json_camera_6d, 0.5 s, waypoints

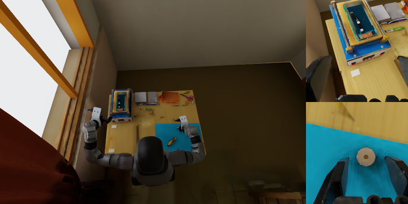R 218 190 1212, -11 4 99, 97 -21 11, 46. L -304 86 1007, 26 -32 91, 95 24 -18, 81. Camera 1169, 0 -49 -87
{"right": {"position": [0.218, 0.190, 1.212], "rotation": [-0.208, -0.978, 0.018, 0.972, -0.205, 0.113], "gripper": 0.046}, "left": {"position": [-0.304, 0.086, 1.007], "rotation": [0.164, -0.914, -0.372, 0.952, 0.245, -0.183], "gripper": 0.081}}

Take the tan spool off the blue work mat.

{"right": {"position": [0.215, 0.190, 1.219], "rotation": [-0.205, -0.979, 0.017, 0.972, -0.202, 0.123], "gripper": 0.046}, "left": {"position": [-0.304, 0.086, 1.007], "rotation": [0.164, -0.914, -0.372, 0.952, 0.245, -0.183], "gripper": 0.081}}
